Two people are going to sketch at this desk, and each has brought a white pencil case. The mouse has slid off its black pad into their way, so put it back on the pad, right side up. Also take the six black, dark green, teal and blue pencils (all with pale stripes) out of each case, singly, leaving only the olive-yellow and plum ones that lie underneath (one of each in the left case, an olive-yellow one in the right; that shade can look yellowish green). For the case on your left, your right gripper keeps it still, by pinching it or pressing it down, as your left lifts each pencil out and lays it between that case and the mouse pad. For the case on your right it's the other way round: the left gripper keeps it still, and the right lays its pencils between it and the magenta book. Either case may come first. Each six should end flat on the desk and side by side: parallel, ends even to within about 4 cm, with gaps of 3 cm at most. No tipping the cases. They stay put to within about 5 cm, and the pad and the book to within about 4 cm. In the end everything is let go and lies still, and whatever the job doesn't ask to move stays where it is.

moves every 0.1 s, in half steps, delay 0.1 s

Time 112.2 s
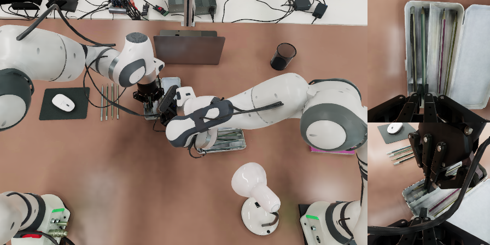C567 R477734361440574531545499589000e587619308 L467732370503599483598500518006e403595308

R508498493 L473418491503502499494
R508498493 L451406486507502499494
R508498493 L420428480509504500494
R508498493 L395454472511506501494
R507498495 L393480468510508503494
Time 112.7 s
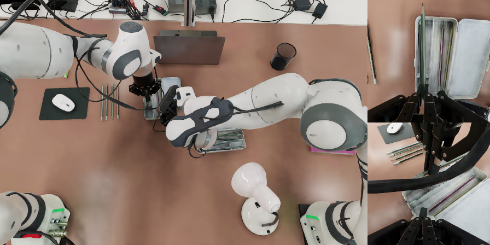C567 R477734361440574531545499589000e587619308 L463720371503599486598500518006e399589303

R507498495 L392502470513508502494
R507498495 L394514471515508501494
R507498495 L406518473513508500494
R507498495 L412532474513508500494
R507498495 L424540477513508502494
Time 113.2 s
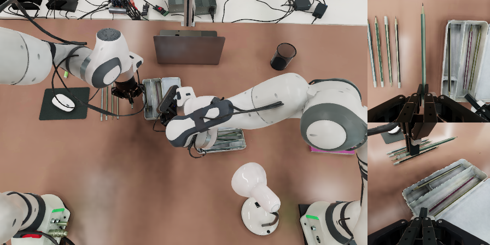C567 R477734361440574531545499589001e587619308 L446722369501600493599500516006e393583297

R507498495 L435544478513508502494
R507498495 L454532481509508500494
R507498495 L468530484507506499494
R507498495 L477530488504506500494
R507498495 L481532493504506500494
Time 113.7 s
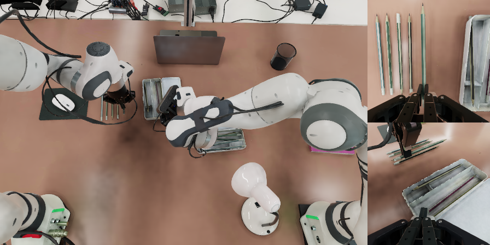C567 R477734361440574531545499589001e587619308 L437729367500600498599501514006e392583297

R507498495 L485530495
R507498495 L489532495
R507498495 L491530496
R507498495 L494530495
R507498495 L494524495
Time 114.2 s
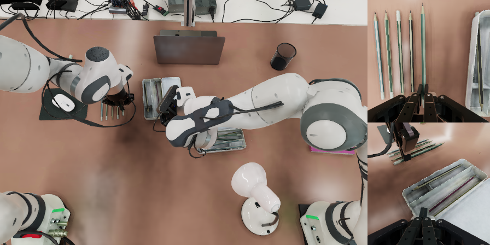C567 R477734361440574531545499589001e587619308 L435733367499600499599501513006e392584299

R507498495 L496522496
R507498495 L495522497
R507498495 L495520497
R507498495 L495520497
R507498495 L496516498
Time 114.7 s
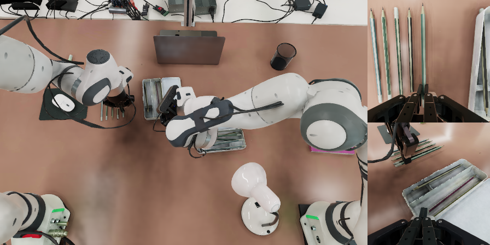C567 R477734361440574531545499589001e587619308 L435736367499600499599501512006e393585300

R507498495 L497512496
R507498495 L496510498
R507498495 L496508498
R507498495 L496508498
R507498495 L497508496
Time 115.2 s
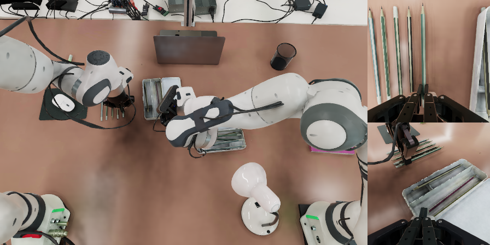C567 R477734361440574531545499589001e587619308 L435737367499600500599501512006e393585301

R507498495 L498506495
R507498495 L498504495
R507498495
R507498495
R507498495
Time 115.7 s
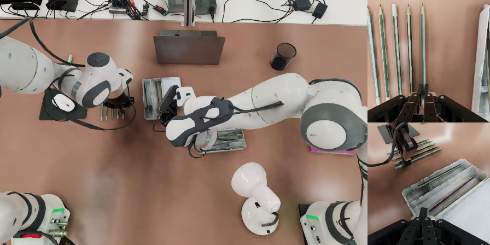C567 R477734361440574531545499589001e587619308 L435738366500600500599500512006e393586301

R507498495
R507498495
R507498495
R507498495
R507498495
R507498495
R507498495
R507498495
R507498495
R507498495
R507498495
R507498495
R507498495
R507498495
R507498495 L500478500500500500514
R507498495 L500460500500500500512
R507498495 L508428502496498500512
R507498495 L514402498491496500500
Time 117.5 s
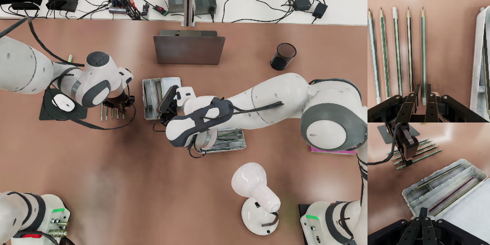C567 R477734361440574531545499589001e587619308 L435736367500600501599500511016e393585300

R507498495 L547392499486494497500
R507498495 L580394500480492495500
R507498495 L602428502479492494500
R507498495 L614462506479492494500
R507498495 L608494507480492495500
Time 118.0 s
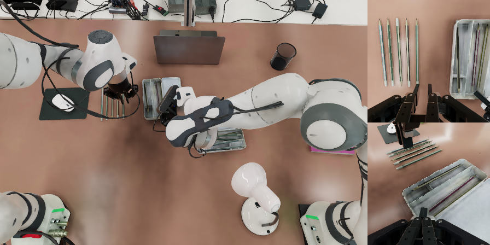C567 R477734361440574531545499589001e587619308 L443718368500600494599501513018e391581293

R507498495 L605518510482490495500
R507498495 L603534514482488495500
R507498495 L586544512484488496500
R507498495 L571548511486490497500
R507498495 L550556503488490496500
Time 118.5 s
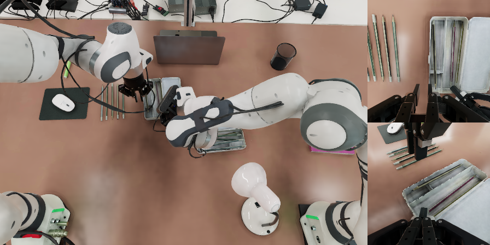C567 R477734361440574531545499589001e587619308 L457718369501599489599501514018e396584298

R507498495 L538558496490490497500
R507498495 L530546495492490498500
R507498495 L529542496495490497500
R507498495 L528538498496492496500
R507498495 L527534500496492496500
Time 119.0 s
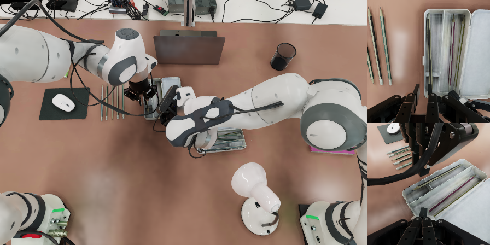C567 R477734361440574531545499589001e587619308 L460725368500599487599501514018e399588302

R507498495 L523536498495492497500
R507498495 L523536498495492497500
R507498495 L522536500495492497500
R507498495 L524534501497492496500
R507498495 L523534503497492496500
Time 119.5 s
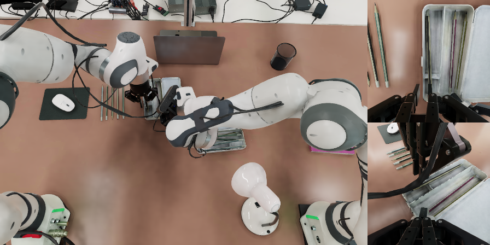C567 R477734361440574531545500589001e587619308 L460728368501599486599501514018e400590304

R507498495 L521530502496492498500
R507498495 L520528501495492497500
R507498495 L520524501496492498500
R507498495 L521520504496492498500
R507498495 L521518504496492498500
